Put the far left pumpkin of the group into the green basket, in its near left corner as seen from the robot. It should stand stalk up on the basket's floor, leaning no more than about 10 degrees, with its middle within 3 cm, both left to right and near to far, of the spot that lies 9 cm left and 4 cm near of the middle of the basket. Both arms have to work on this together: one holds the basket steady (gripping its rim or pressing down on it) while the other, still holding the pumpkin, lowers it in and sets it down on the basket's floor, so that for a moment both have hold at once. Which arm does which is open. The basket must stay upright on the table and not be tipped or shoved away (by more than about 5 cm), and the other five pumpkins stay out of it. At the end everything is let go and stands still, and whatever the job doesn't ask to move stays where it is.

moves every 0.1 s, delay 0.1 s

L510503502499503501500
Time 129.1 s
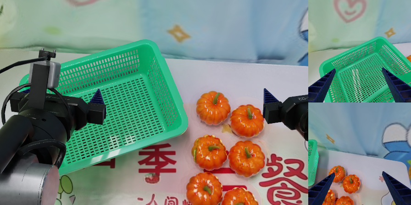C566 R569662331488557581599500515104e578657225 L460662331512558581599501485103e448658224

L521506504497506503500
L535510506496510505500e486494520
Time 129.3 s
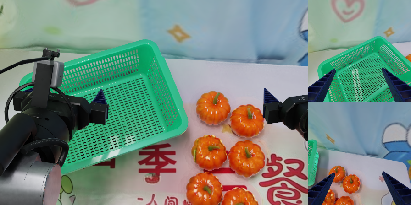C566 R569662331488557581599500515104e578657225 L463663331513559580598502482103e448658225

L543512508495512506500e482492527
L549516509494514507500
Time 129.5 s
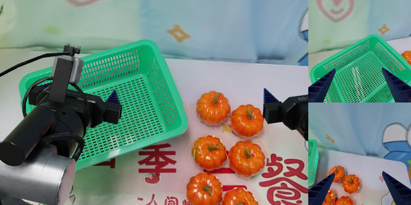C566 R569662331488557581599500515104e578657225 L470665333517562577597504475103e446657230

L553516510494515507500
L554517509494516507500e503487539
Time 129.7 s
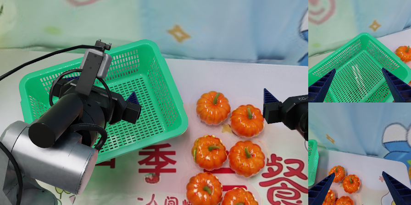C566 R569662331488557581599500515104e578657225 L481668335521566572593508465103e445655237

L554517509493516507500e502484541
L551520508493515508500
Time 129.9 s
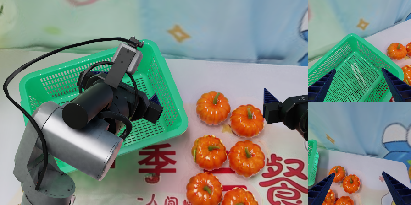C566 R569662331488557581599500515104e578657225 L492672337526571566588510454103e446652245

L552521506494515508500
L553523503494515507500
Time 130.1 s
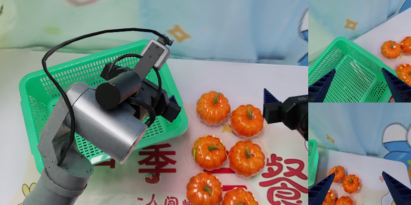C566 R569662331488557581599500515104e578657225 L503676339529575559582513444103e450649252

L552525503493515507500e518477534
L549527502493515507500e518474534
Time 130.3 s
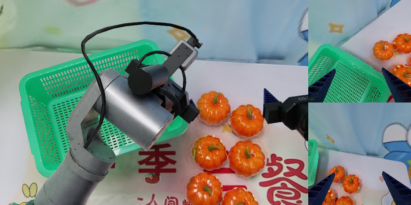C566 R569662331488557581599500515104e578657225 L511679340531578554576514437103e454647256

L543527503495514508500
L539525499495512507500
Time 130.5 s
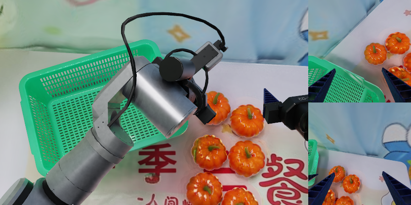C566 R569662331488557581599500515104e578657225 L524686341533583545566513426103e459641265

L532522498495511506500
L522517499496508504500e517478517
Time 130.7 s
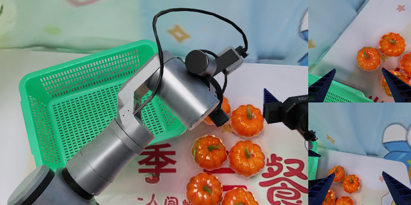C566 R569662331488557581599500515104e578657225 L532691340533586538558513420103e466637269

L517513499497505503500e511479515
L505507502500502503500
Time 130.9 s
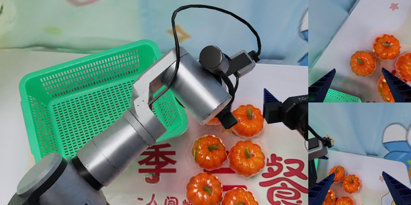C566 R569662331488557581599500515104e578657225 L537694340533588534554512417103e469633272

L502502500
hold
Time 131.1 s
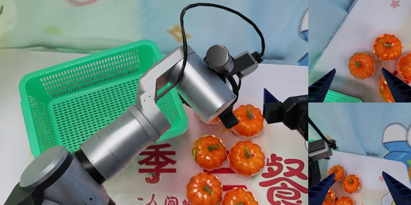C566 R569662331488557581599500515104e578657225 L538695340532589533553513416103e470631273

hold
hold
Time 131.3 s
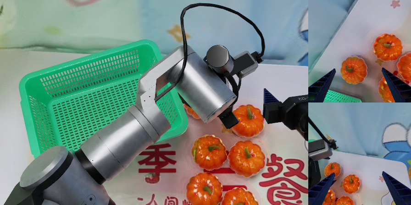C566 R569662331488557581599500515104e578657225 L538696340532589534553513416103e470631273

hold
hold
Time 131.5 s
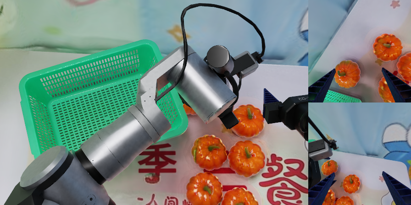C566 R569662331488557581599500515104e578657225 L538696340532589534553513416103e470631273

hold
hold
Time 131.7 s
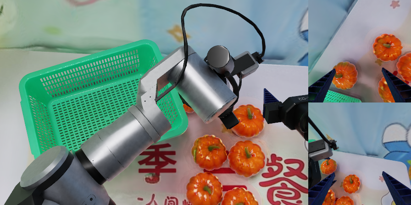C566 R569662331488557581599500515104e578657225 L538696340532589534553513416103e470631273

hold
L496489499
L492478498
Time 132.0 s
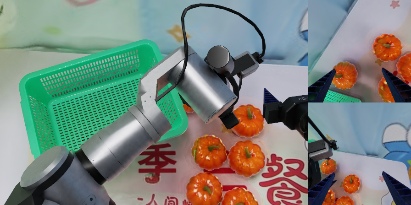C566 R569662331488557581599500515104e578657225 L538695340532589534553513416103e470631273

Re520497499 L482466497500499500500
Re526496498 L475460494499498499500e468490510
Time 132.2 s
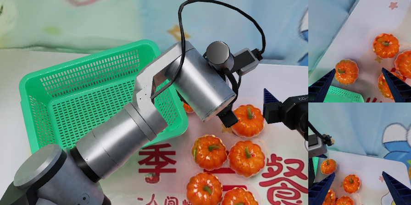C566 R569661331488557581599500514104e580657225 L535689339531589533553513416103e467630274

R494504502499495498500 L461464492498488498490e461495506
R487507506499491498500 L448470490497480499490
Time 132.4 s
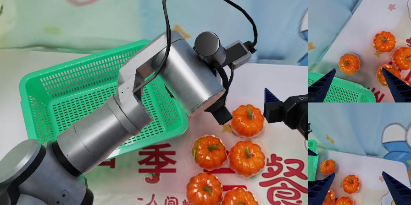C566 R569662331487558581599500516104e585656225 L529681337531589534558511419101e460629275

R481511510498487497500e525491512 L443484487496477498484
R476514512497484496500e529489517 L440493488496477497488
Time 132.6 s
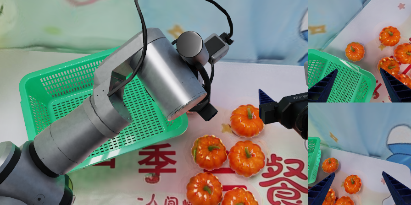C566 R565663333482559579597498524104e588655227 L517676335526590536571508430092e452630274

R474516514497481494500 L438499486495477497484
R471517516497479494500 L438499486495476498488
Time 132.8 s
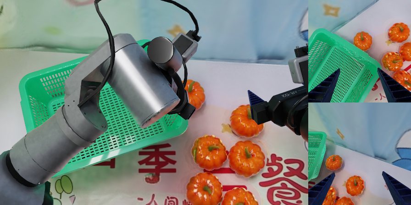C566 R560666335474561575593495536104e593653231 L504676332521591537582504443081e444632271

R472517516497480495500 L438499485495477498483e457497484
R472518516497480495500 L438499486495477497488e454492483
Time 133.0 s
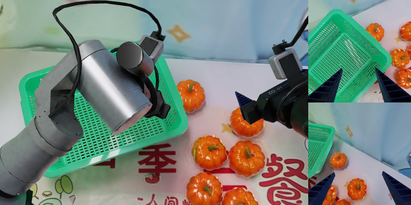C566 R554670338465564569586492551104e595650237 L492676328516592536591501459070e436633267

R473520515496479495500 L436499488496476498484
R474522515496480495500 L437499486495476498489
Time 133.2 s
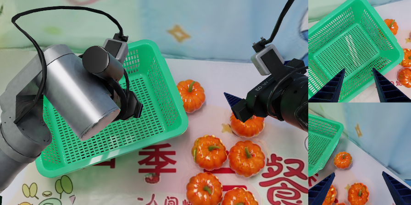C566 R547674341457566561576491564104e596648243 L478675325511593536597497476059e427632262

R476524515497480494500 L437500485495476498494
R476526513497480494500 L437502486495476498500e462484476
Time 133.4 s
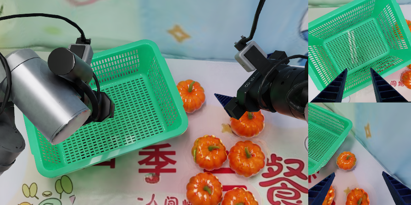C566 R541678344451570552565489575104e595645250 L465675322507594534600495494052e420631257

R480527512496481495500 L442508486495478499500e463481476
R480528510496481495500 L444512489496479500500
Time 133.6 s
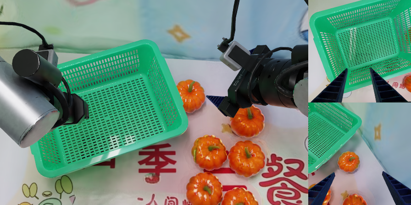C566 R537684347446573543552488585104e593642257 L453676319503595531599493511051e413629252

R484525509497486496500 L456518489496484499500
R487522507498490497500 L462518491497487499500
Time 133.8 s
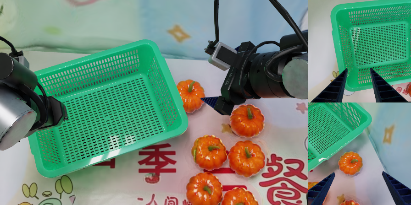C566 R532689349444575534540488591104e589638263 L443679317499596529597493525051e409627247

R491517505498496499500 L472515493498493499500e484487485
R493512504 L479511495e484484488
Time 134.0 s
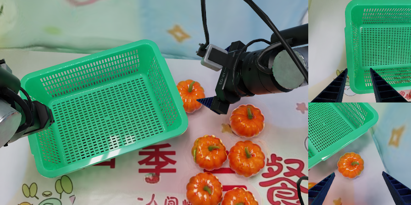C566 R530693350443577530534489593104e586636266 L436683315498596527594493532051e406626243

R496507502e501496503 L487507496
R499502500e505496502 L496503497
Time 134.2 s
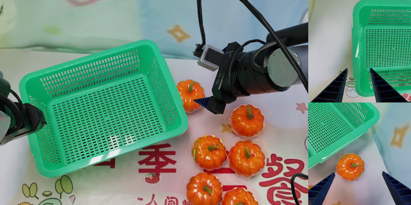C566 R529695351443577529534490593104e585636267 L433684314498596527594493533051e404623241

R502501500
hold
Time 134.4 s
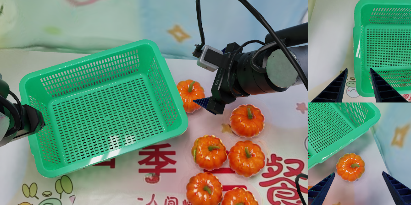C566 R529696351443577529534490593104e586635268 L432685314498596527594493534051e403623241

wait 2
R496507499501499500500 L500505501
R492516498 L501509502
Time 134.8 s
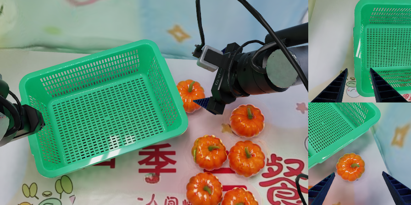C566 R529696351443577530534489593104e585635268 L432685314498596526594493534051e404623241

R489527495 L502514503
R488533494500499499500 L502517504
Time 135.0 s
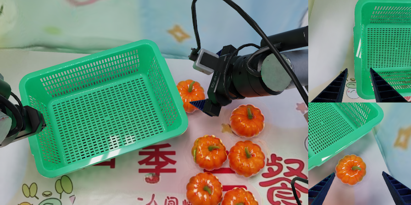C566 R526700351443576530533488594104e584636267 L432687314498596526594493534051e404624241

R490530494e494500501 L502518502500501500500
R492526495e497498503 L501518500
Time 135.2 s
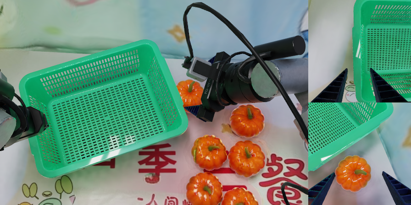C566 R523706349442576530533488594104e581637267 L432691315498596527594493533051e405626241

R497517498 L500514499
R497511497 L500511499
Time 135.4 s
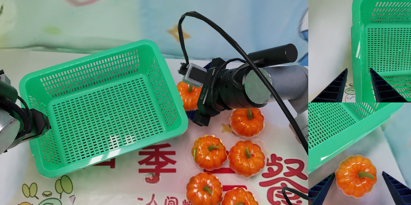C566 R522711349443577530533488594104e581636268 L433694315498596527594493533051e406627241

R498504499500500500460 L500505500500500500460
R499501500500500500460 L501502499500500500460
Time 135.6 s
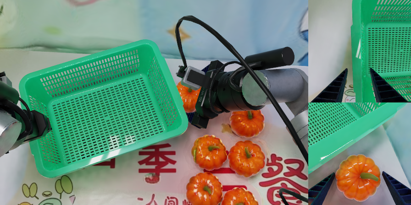C566 R522712348443577529532488594096e580637268 L432696315498596527594493533043e406627241

R500500500500500500460 L501501500500500500464
R500500500500500500460 L501501500500500500483
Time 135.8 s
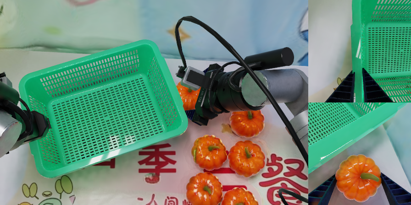C566 R522713348443577529533488594087e580637268 L432696315498596527594493533018e406628241

R500500500500500500460 L501501499500500500483
R500500500500500500460 L501501499500500500483
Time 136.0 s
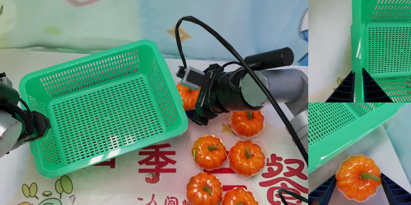C566 R522713348443577529533488594087e580637268 L432696315498596527594493533018e406628241

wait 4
R504492501
R508483503
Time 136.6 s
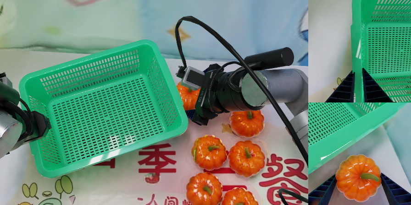C566 R522712348443577529533488594087e580636268 L433696315498596527594493533018e406628240

R513471505
R515462505
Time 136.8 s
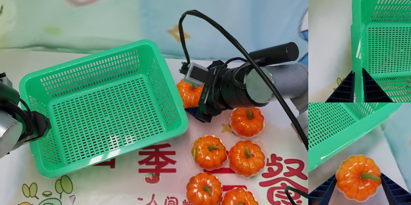C566 R524708349443577529533488594087e583636268 L433696315498596527594493533018e406628240

R510452505e525484505
R504446503e523482507
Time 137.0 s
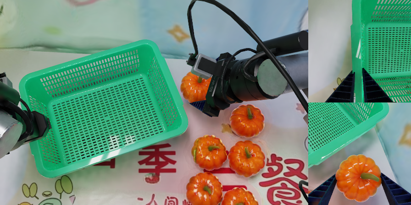C566 R527699350443577529533489594087e587633268 L433696315498596527594493533018e406628240

R492446500502501499490
R483449498501504500490
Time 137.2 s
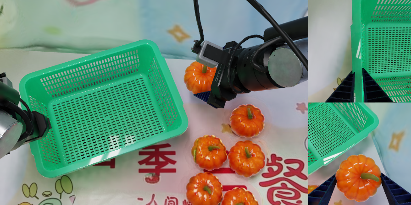C566 R528688350444577530534489593087e591630270 L433696315498596527594493533018e406628240

R466466494501505500490
R454483492501506500490
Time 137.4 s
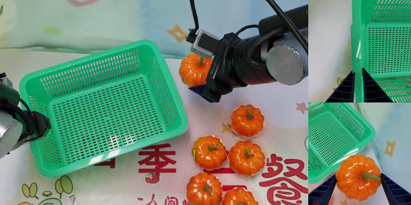C566 R523679350445577533539489591087e591628271 L433696315498596527594493533018e406628240

R444496486501504500490
R445500489501505500490
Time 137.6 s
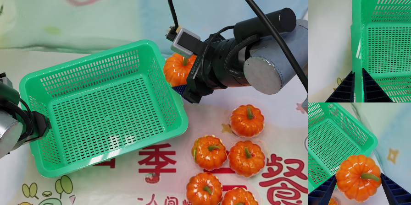C566 R513677348447577536543488589087e587629272 L433696315498596527594493533018e406628240

R446506488500505500490
R449509489500506500490
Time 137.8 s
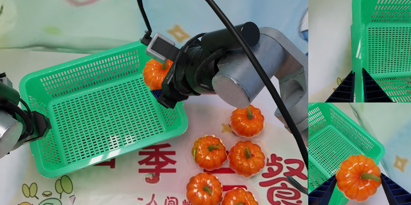C566 R501677345449577538547488587087e580631273 L433696315498596527594493533018e406628240

R458511491500505500490
R464511493500504500490
